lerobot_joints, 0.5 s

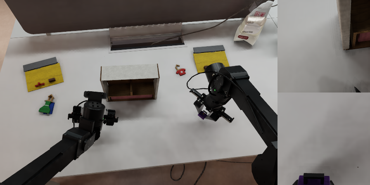R joints 4 131 115 -72 -4 52, 448 -261 47, 0 6 -100, -75 -66 -4, 27. L joints -22 115 71 1 -23 -3, 494 153 50, 74 7 -67, -9 -97 -20, 78. Camera 155 7 756, 50 -3 -87, -8 -100 0
{"right_j1.pos": 3.8, "right_j2.pos": 130.5, "right_j3.pos": 114.9, "right_j4.pos": -71.8, "right_j5.pos": -3.5, "right_j6.pos": 52.4, "right_grip.pos": 31, "left_j1.pos": -22.1, "left_j2.pos": 115.3, "left_j3.pos": 71.3, "left_j4.pos": 0.6, "left_j5.pos": -22.5, "left_j6.pos": -2.7, "left_grip.pos": 89}

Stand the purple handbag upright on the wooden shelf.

{"right_j1.pos": 7.9, "right_j2.pos": 123.6, "right_j3.pos": 104.3, "right_j4.pos": -59.8, "right_j5.pos": 1.4, "right_j6.pos": 49.1, "right_grip.pos": 0, "left_j1.pos": -12.0, "left_j2.pos": 113.0, "left_j3.pos": 77.8, "left_j4.pos": -16.8, "left_j5.pos": -13.2, "left_j6.pos": 4.7, "left_grip.pos": 80}
